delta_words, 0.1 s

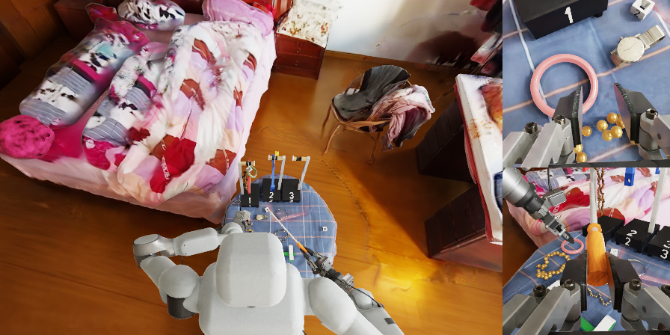R 217 1210 326, -62 25 75, 78 5 63, 18. L -40 1376 524, 19 85 49, 93 -1 -36, 28. Camera 1442, -1 84 54, 100 1 0

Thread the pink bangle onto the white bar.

R tipaway 0 close 18 L left 2 up 1 away 1 tipaway 0 open 1
